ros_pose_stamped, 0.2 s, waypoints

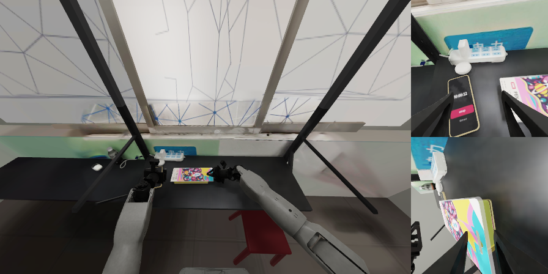R 590 36 39, 25 78 -57, -18 -54 -82, 37. L 561 345 141, 87 5 -49, -1 -99 -12, 70. Base. Camera 154 60 746, 77 1 -64, 1 -100 0
right_pose: {position: {x: 0.5895, y: 0.0360, z: 0.0393}, orientation: {x: -0.874, y: 0.139, z: -0.072, w: 0.460}}
right_gripper: {position: 0.0369}
left_pose: {position: {x: 0.5611, y: 0.3447, z: 0.1413}, orientation: {x: -0.863, y: 0.036, z: -0.501, w: 0.047}}
left_gripper: {position: 0.0704}
base: {forward: 0.0000, left: 0.0000, turn_left: 0.000}

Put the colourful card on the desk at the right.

right_pose: {position: {x: 0.5909, y: 0.0204, z: 0.0392}, orientation: {x: -0.873, y: 0.142, z: -0.071, w: 0.462}}
right_gripper: {position: 0.0363}
left_pose: {position: {x: 0.5611, y: 0.3448, z: 0.1413}, orientation: {x: -0.861, y: 0.032, z: -0.505, w: 0.048}}
left_gripper: {position: 0.0705}
